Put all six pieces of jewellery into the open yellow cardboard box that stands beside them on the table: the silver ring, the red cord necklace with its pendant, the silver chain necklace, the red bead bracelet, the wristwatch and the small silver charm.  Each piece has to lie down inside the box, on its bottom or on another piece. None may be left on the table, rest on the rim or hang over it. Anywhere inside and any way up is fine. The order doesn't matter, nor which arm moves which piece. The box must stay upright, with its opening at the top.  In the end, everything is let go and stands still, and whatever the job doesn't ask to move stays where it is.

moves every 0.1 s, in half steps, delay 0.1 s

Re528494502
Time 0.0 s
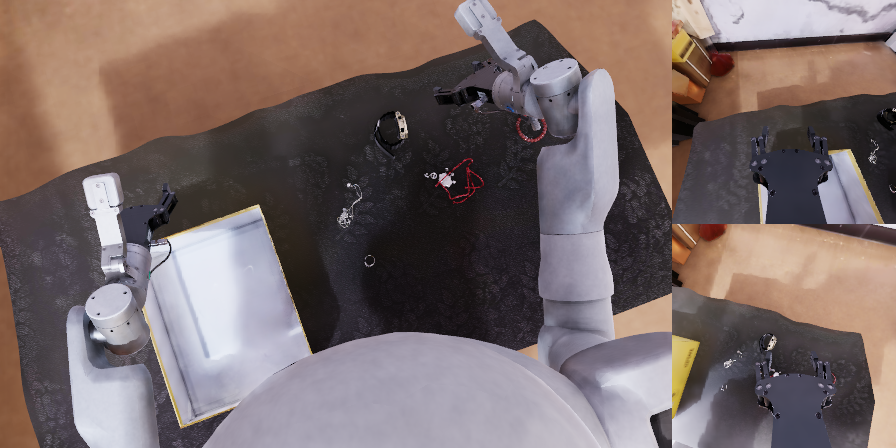C580 R549745352466582546582501558070e580705245 L421749306489560579599497516069e441706176

Re558484506
R508502500e572478508
R509504498e569474510
R509504498e567470511
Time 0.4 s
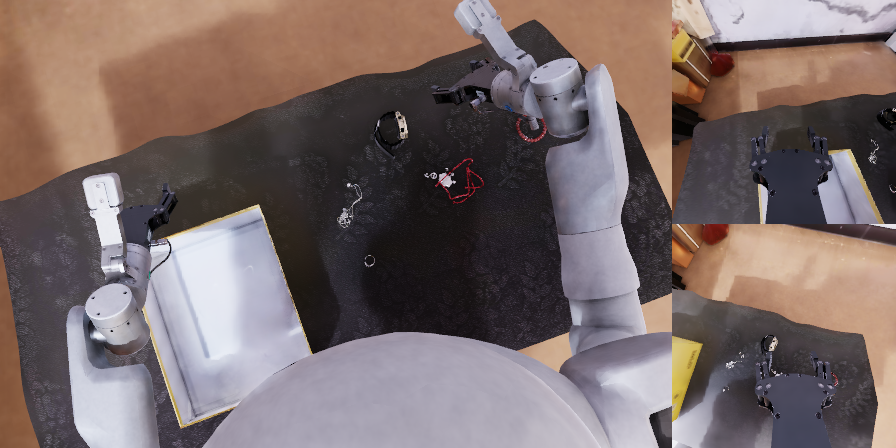C580 R548744352465581546582503557070e588703246 L421749306489560579599497516069e441706176

R509504498e564466515
R508502500e562462517
R506502499e559458520
R508502500e557456522
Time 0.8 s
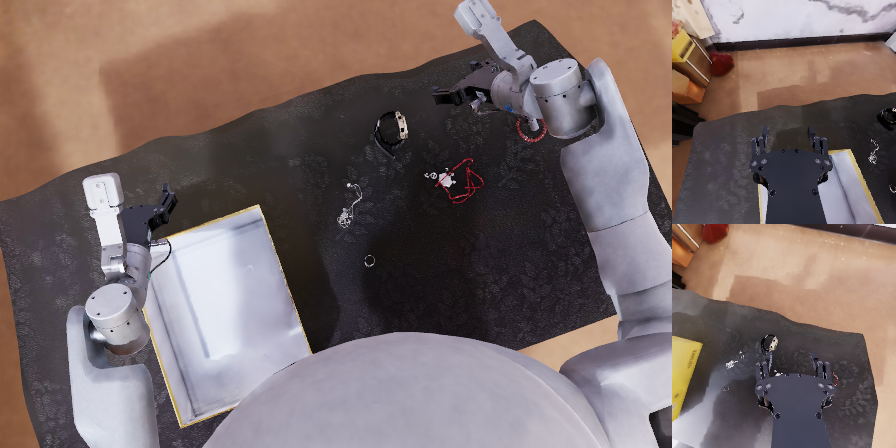C580 R548744352465582546582503557070e601696249 L421749306489560579599497516069e441706176

R508502502e553452523
R508502502
R508502502
hold
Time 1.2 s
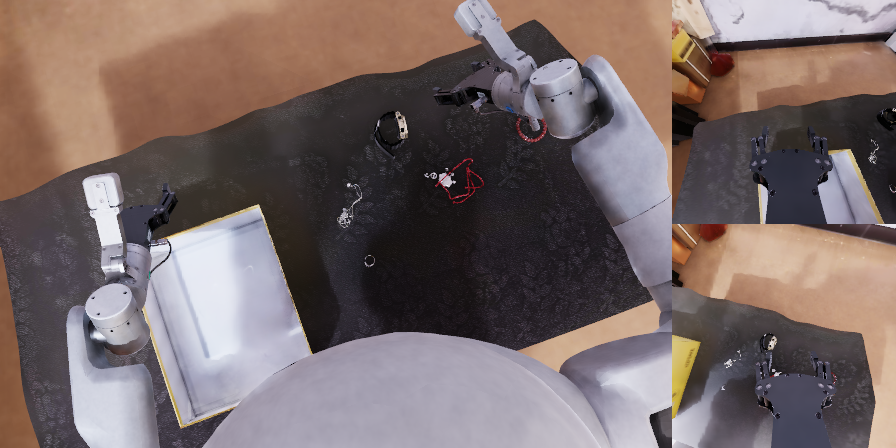C580 R548745351466582546582502558070e609689253 L421749306489560579599497516069e441706176

hold
hold
R524518501496502497460 L475492491
R547538499493504494460 L448482483
R541534498495502495467 L452486484
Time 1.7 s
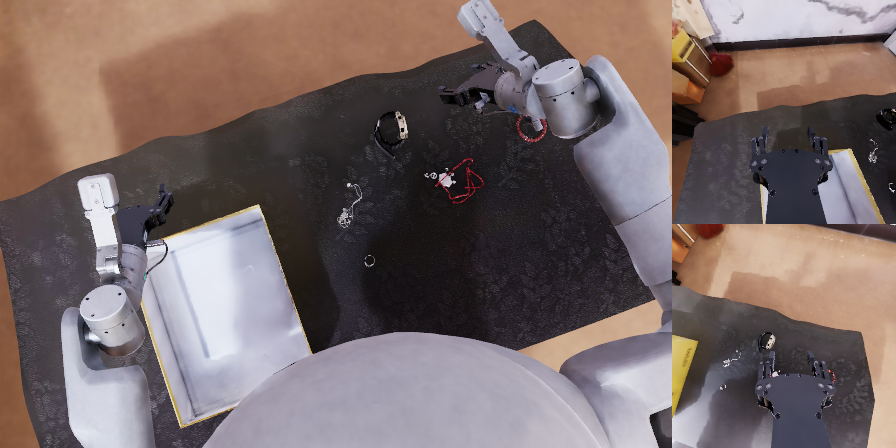C580 R553748352468583545583502556040e610688253 L417748305489560579599497516069e439705175

R539536498493502494485 L460488486
R549544498491504494495 L460488484
R557550499491504494500e516480509 L451484482
R537532499495502497500e514482509 L470492488
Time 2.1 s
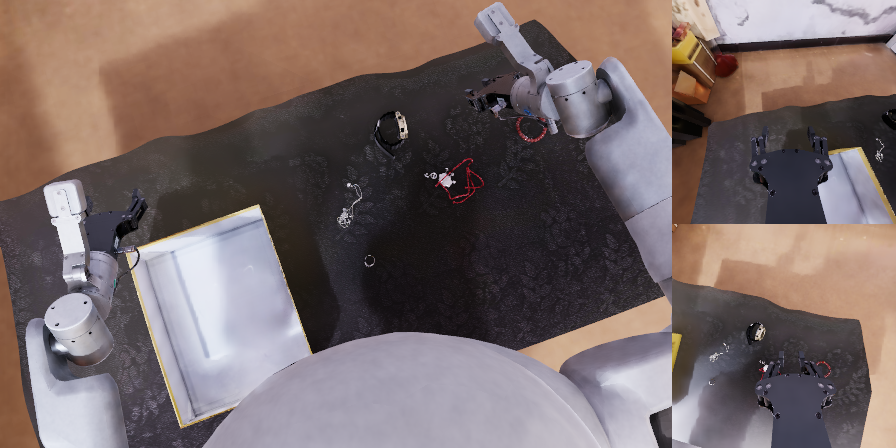C580 R560756351471586541584502555027e612686254 L410745302489560579599497516069e435703173

R539530500495502495500 L470492488
R545540499495502495500 L464488485
R555550499491504494500 L451484482
R535532499495502497500 L470492488
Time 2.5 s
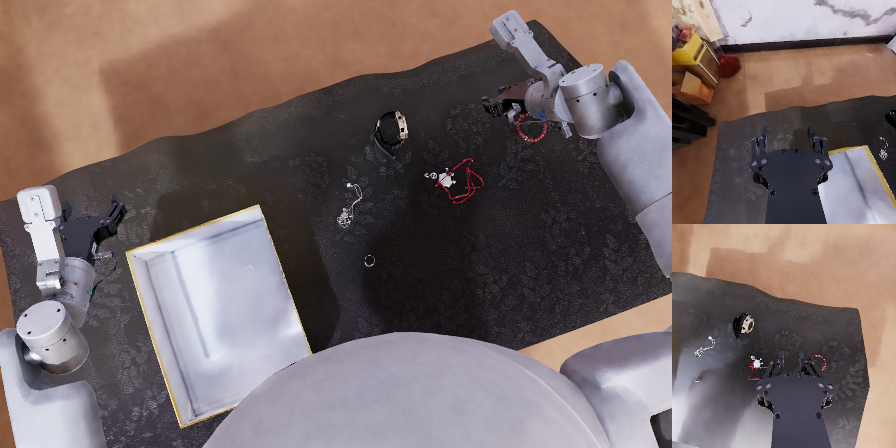C580 R571765351475590537585502553027e613684256 L401742300489560580599497516069e431701171

R533530500495502495500 L468494487
R543544499493504494500 L462490484
R551552500491504494500 L451486482
R529532500495502497500 L470494488
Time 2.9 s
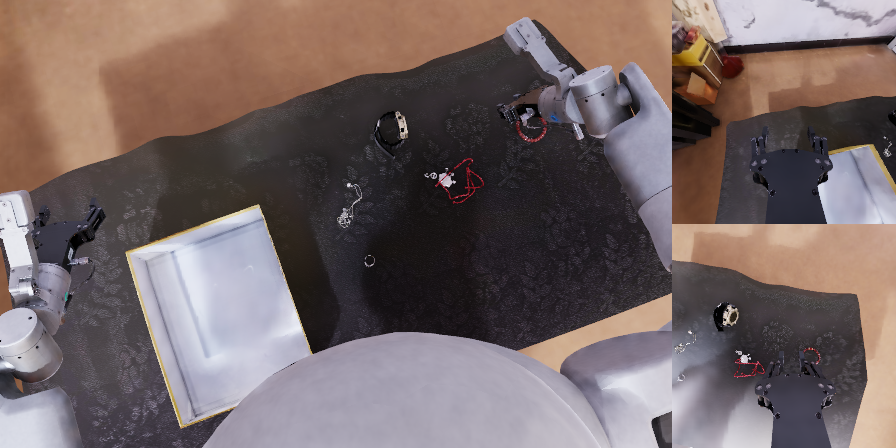C580 R578772351479592534586501551027e613683258 L395740298489560580599497516069e428700170

R526532501495502497500 L468494487
R535548499493502496500 L462490486
R539554498493504494500 L454486485
R523534498495504497500 L470492488
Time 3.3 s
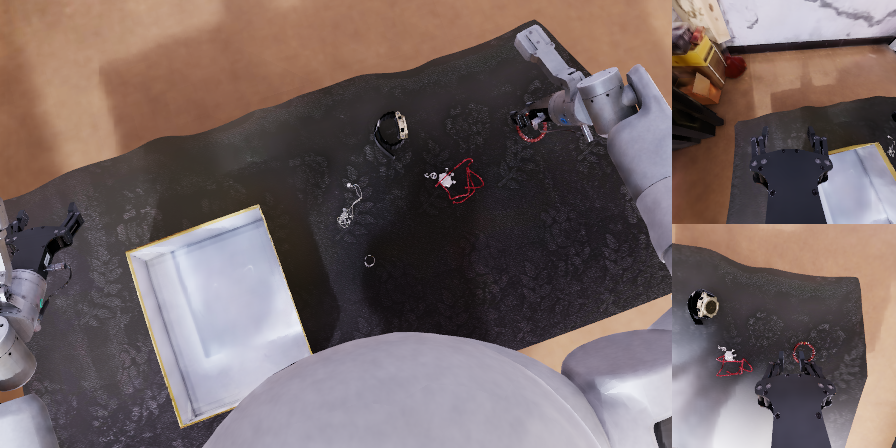C580 R587781351483594530587500549027e610684261 L387737295489560579599497516069e425698169

R510530500 L485498493
R508534502496500499500 L496502497
R505534497
R502524500498502500500
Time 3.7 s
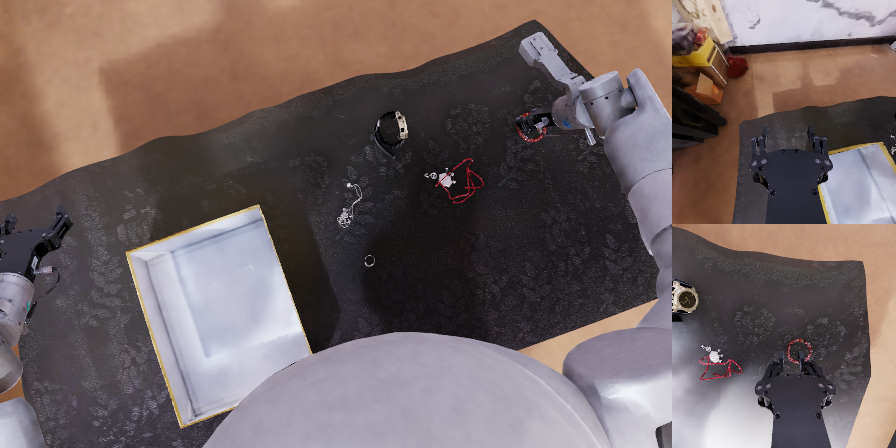C580 R590787351485595528587500549027e607685264 L386737294489560579599497516069e423697169

R502522498
R500518500498500500500
R498514500
R498510502498500500500
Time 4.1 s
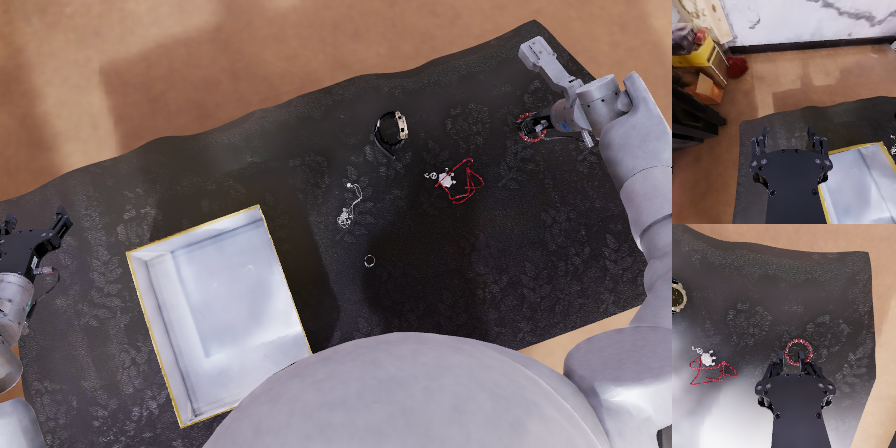C580 R591791351486595527588500548027e604686266 L386737294489560579599497516069e423697169

R498512498
R498512500
R498512498
R496508499
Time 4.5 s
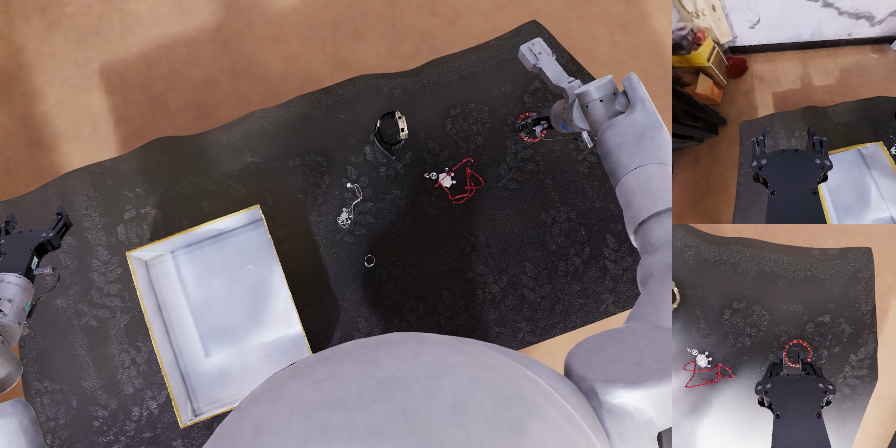C580 R592793351486595526588500548027e602687267 L386737294489560579599497516069e423697169

R496504499
R494502499
R496502499
R496502499
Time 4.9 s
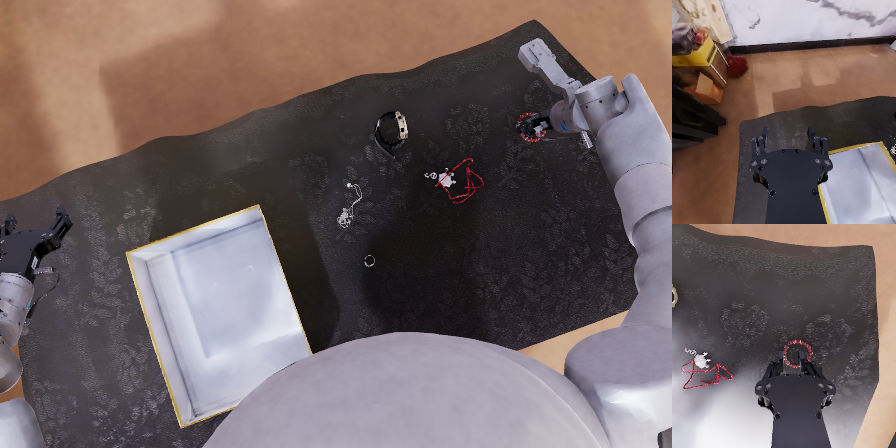C580 R592794351486595526588500548027e601687268 L386737294489560579599497516069e423697169

R494502499
R494500499
R494500499
R496500499
R496502497
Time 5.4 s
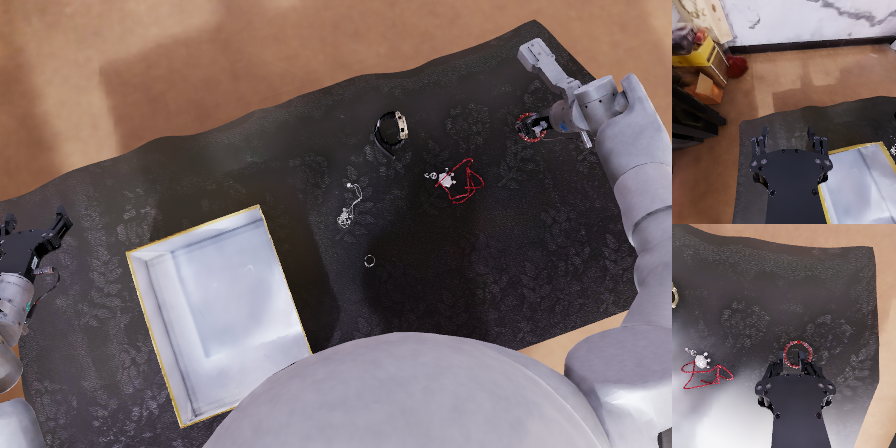C580 R591794351486595526588500548027e601687268 L386737294489560579599497516069e423697169

R496502497
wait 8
R498502498498500498500
R495504495
R491504494
R493504493
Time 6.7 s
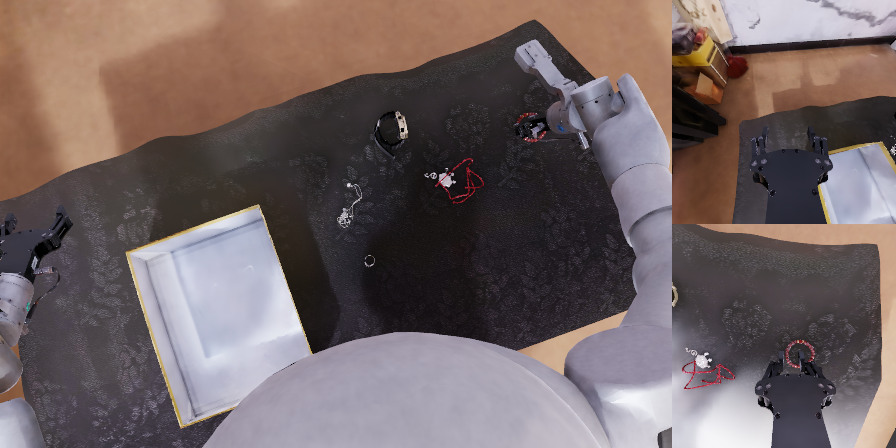C580 R591794350487596526588499548027e601687267 L386737294489560579599497516069e423697169

R495506493
R495506493
R495506495
R498506498
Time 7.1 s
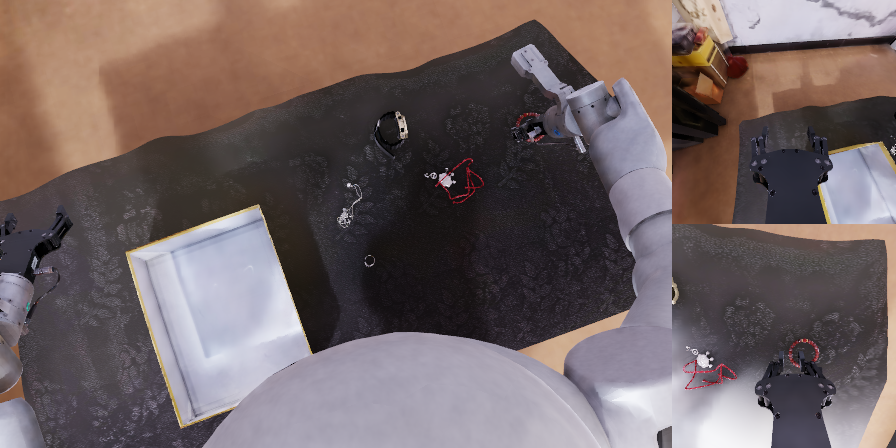C580 R590796348487596525588499548027e601688267 L386737294489560579599497516069e423697169

R500508500
R502508500
R500508502
R500508502
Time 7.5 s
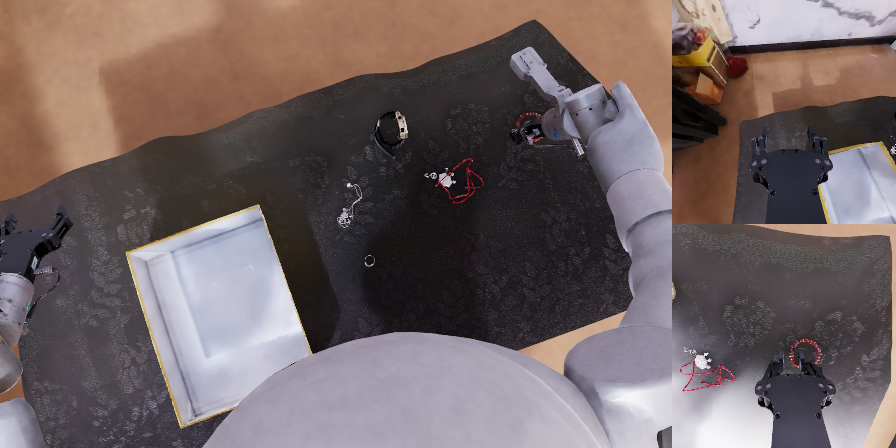C580 R590797348487596526588499548027e600688267 L386737294489560579599497516069e423697169

R500508502
R500508500
R500508500
R500508502
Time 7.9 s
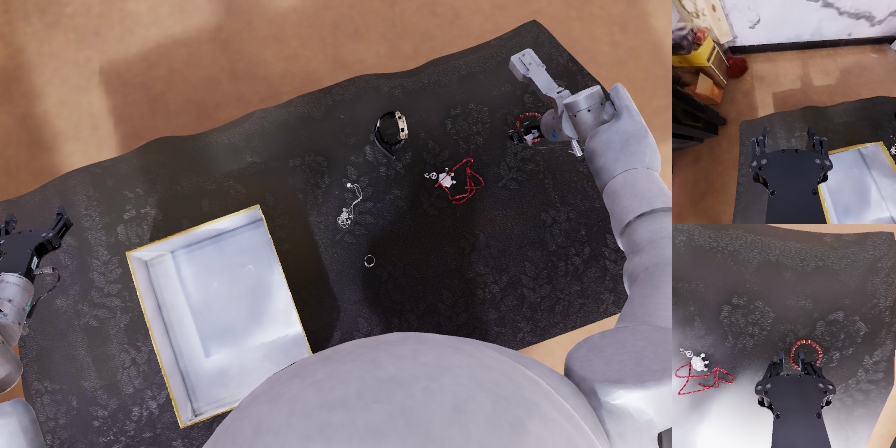C580 R590799348487596526588499548027e599689268 L386737294489560579599497516069e423697169

R500506502
R498506502
R500506500
R500506500
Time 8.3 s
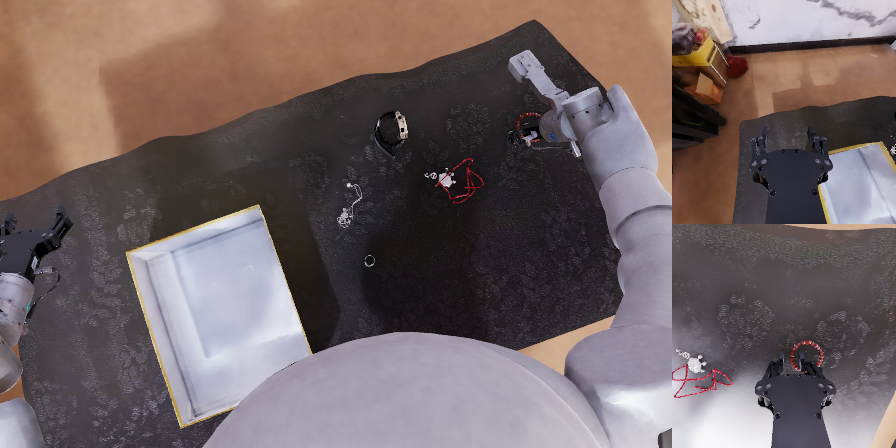C580 R590800348487596526588499548027e597689269 L386737294489560579599497516069e423697169

R500506502
R500506502
R500500500
R500500500
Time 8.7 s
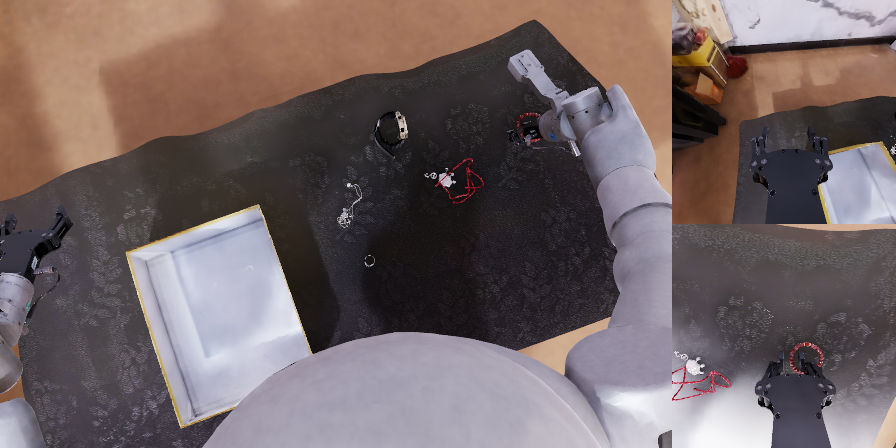C580 R589801349486596526588500548026e596689269 L386737294489560579599497516069e423697169

hold
hold
hold
hold
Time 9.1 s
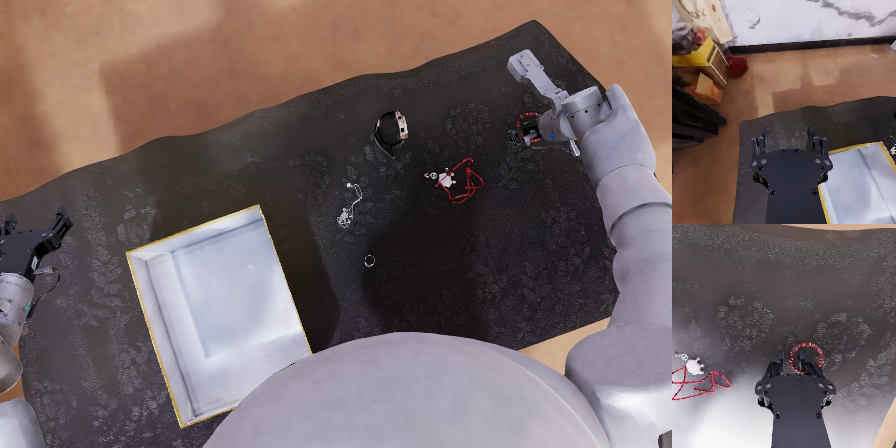C580 R590801349487596526588499548026e596689270 L386737294489560579599497516069e423697169

hold
R500502500
R500504500502500502495
R500504498502500502495
R501506496500500500492
R503506496498500500492
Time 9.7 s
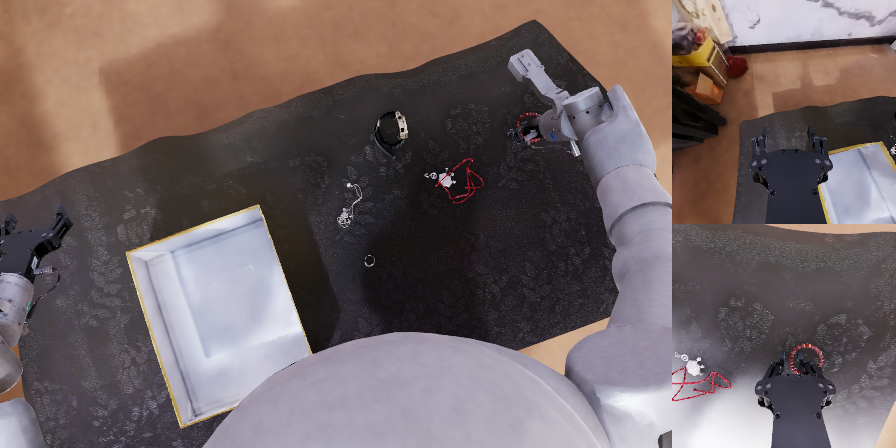C580 R589801350485595527588500548021e596689270 L386737294489560579599497516069e423697169

R503506496498500498492
R503504496498502498492
R503504495500502500493
R503504495500500500495
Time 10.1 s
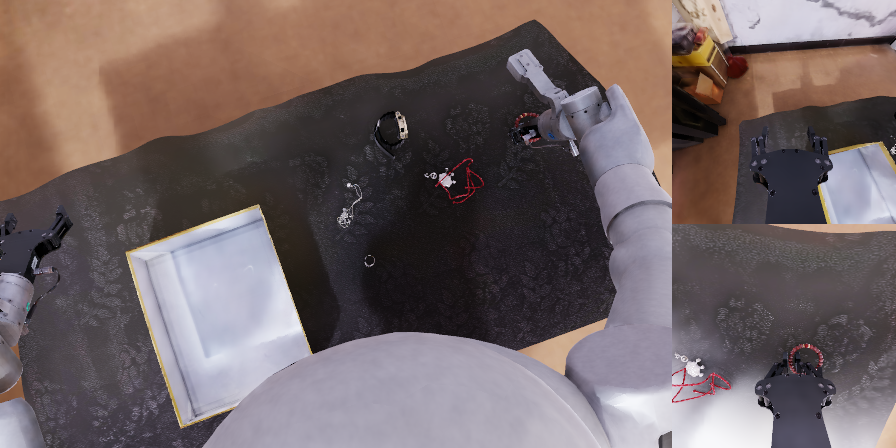C580 R589801350486595526588500548011e595689270 L386737294489560579599497516069e423697169

R505502497498500498495
R507502497498500498495
R505502497500500500495
R502502498500500500495
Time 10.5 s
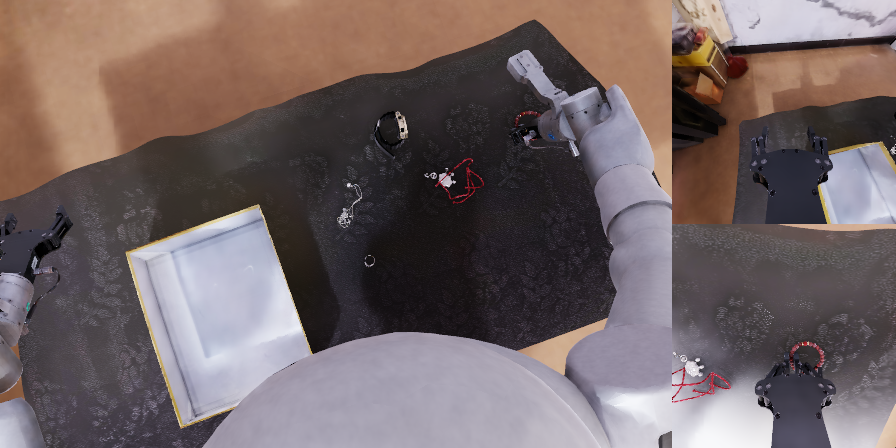C580 R589801349486595526588500548008e595689270 L386737294489560579599497516069e423697169

R503502496500500500506
R503502496
R503502496
R503502496
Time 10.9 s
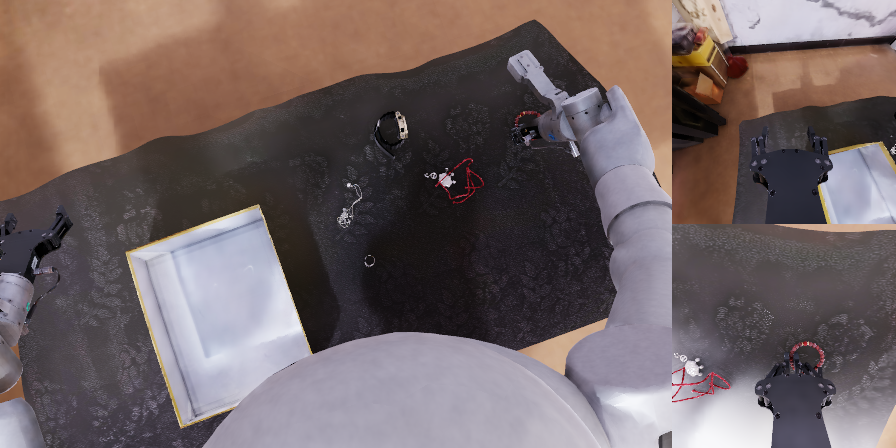C580 R589801349486595526588500548008e597689269 L386737294489560579599497516069e423697169

R503502496
R503502496
R503502496
R503502496
R501478496
R499454496498498500500
R486430489500492498500
R470420478500488498500
R443428460498484498500
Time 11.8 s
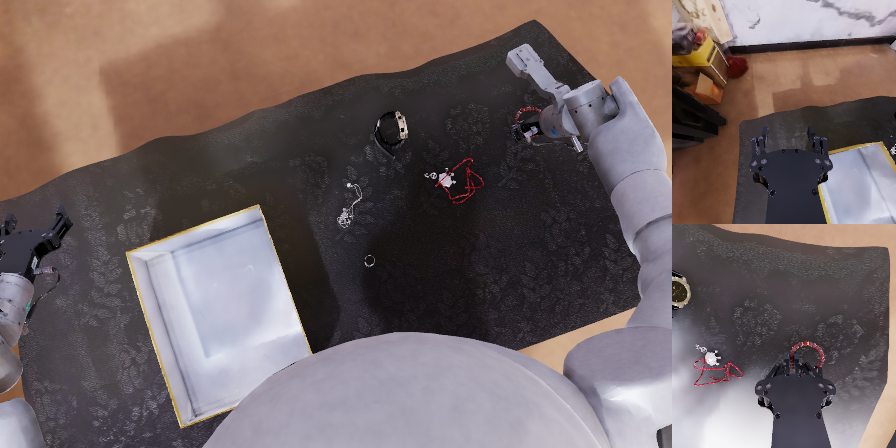C580 R585789347485596524585500552008e605687264 L386737294489560579599497516069e423697169

R428436451499482496500
R426454452500484498500
R438470461500488500500
R444476462498490500500
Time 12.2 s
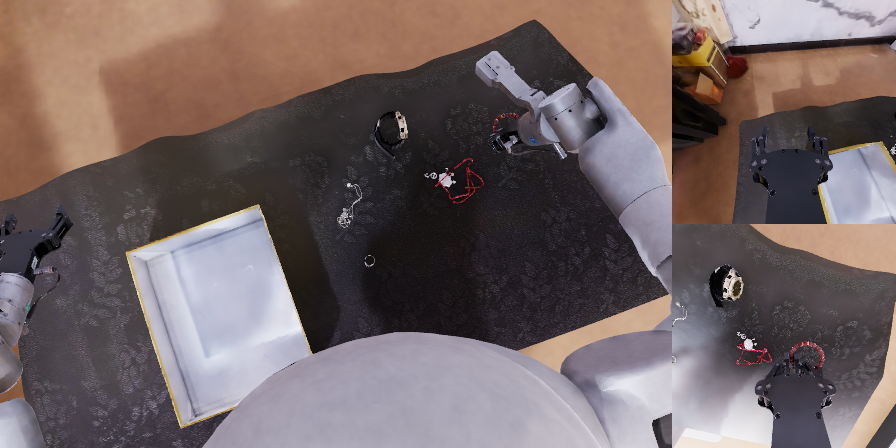C580 R571780337484596522579499561008e611685257 L386737294489560579599497516069e423697169

R462482476500492500500
R456486475500492500500
R447484469500492498500
R434482464500490500500
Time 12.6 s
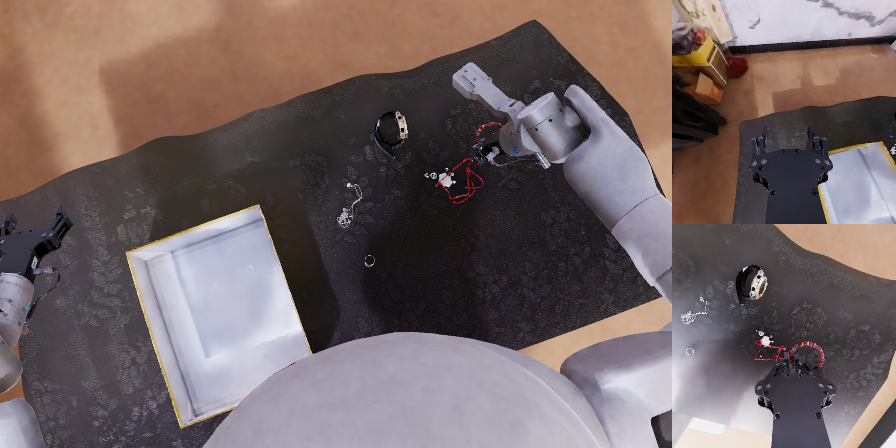C580 R561776332484597521576498565008e611686256 L386737294489560579599497516069e423697169

R457488473500492502500e502498502
R457490473498492500500e501496506
R453486470499490496500
R433484466500488500500
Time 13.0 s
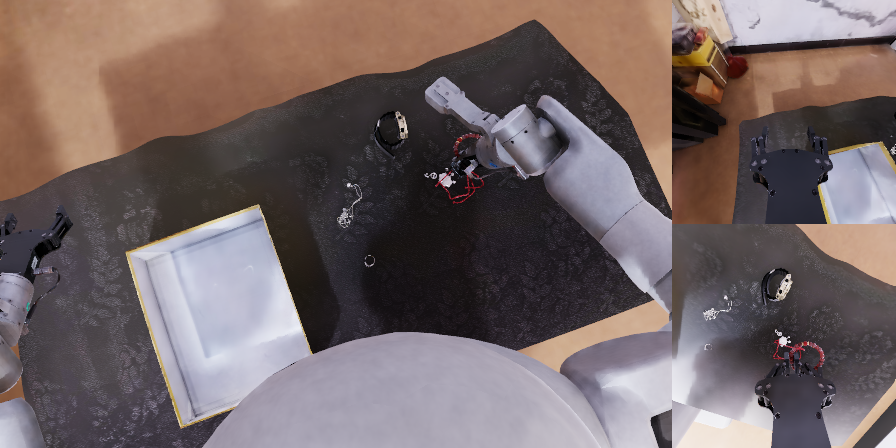C580 R552774325484597519571498570008e610687255 L386737294489560579599497516069e423697169

R454490476500492502500
R456490475500494500500
R447488469500492498500
R431488459500488502500e484510507
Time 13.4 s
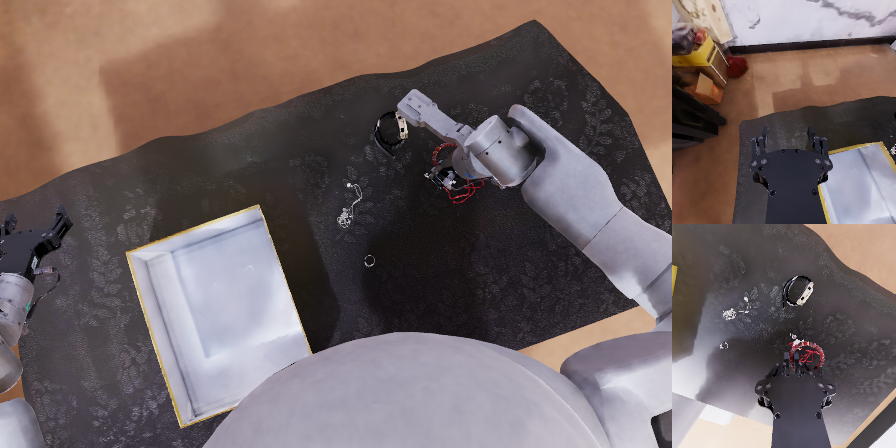C580 R541772319483597518567498574008e607690255 L386737294489560579599497516069e423697169

R455492472500492500500e493500513
R460490478500492498500
R449488471500490498500
R436486465498488500500
